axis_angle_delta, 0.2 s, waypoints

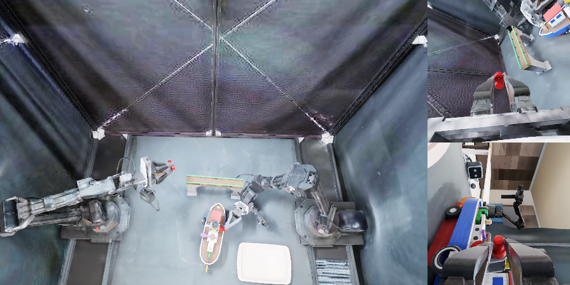R -43 -57 99, -83 56 2, 0 -4 100, 14. L 147 167 272, 39 -86 -31, -49 9 -87, 22. Camera -222 6 1251, 44 0 -90, 2 -100 1

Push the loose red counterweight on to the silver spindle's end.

right position: -0.1 0.0 0.0; rotation: -0.53 0.01 -0.85 0.1; gripper: 0.0
left position: -4.0 -1.1 4.0; rotation: -0.93 0.14 -0.35 15.8; gripper: 0.0
